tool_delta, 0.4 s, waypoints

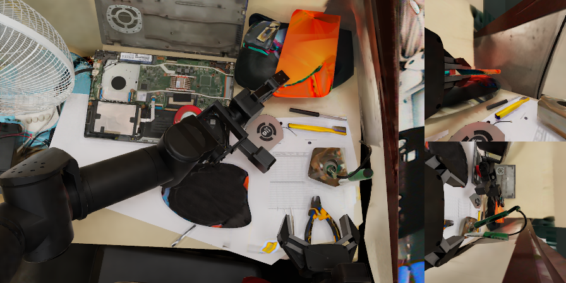R 267 739 64, -1 27 96, 100 0 1, 107. L 213 749 337, 75 -2 66, 1 100 1, 14. Camera 849, 9 96 26, 100 -9 0

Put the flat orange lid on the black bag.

L500501500499500500517
